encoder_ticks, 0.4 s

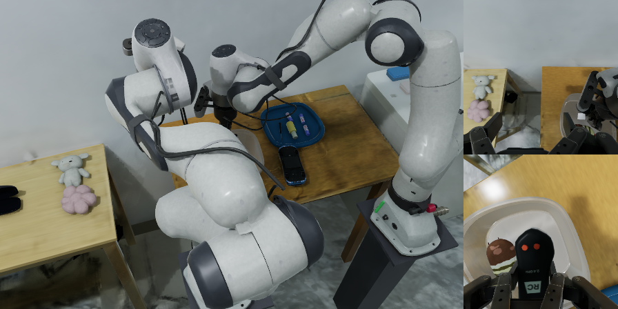R joints 28 24 22 -114 -10 134 -7, 388 152 126, -3 0 -100, 89 -46 -3, 44. L joints 5 -65 6 -162 1 126 7, 354 361 413, 50 0 -87, 2 -100 1, 87. Camera -513 416 1164, 61 -19 -77, -30 -95 0
2364,2319,2300,746,1929,3573,1972,44,2104,1314,2111,210,2061,3486,2126,87

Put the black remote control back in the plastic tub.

2377,2402,2296,742,1837,3662,1833,5,2104,1314,2111,210,2061,3486,2126,88
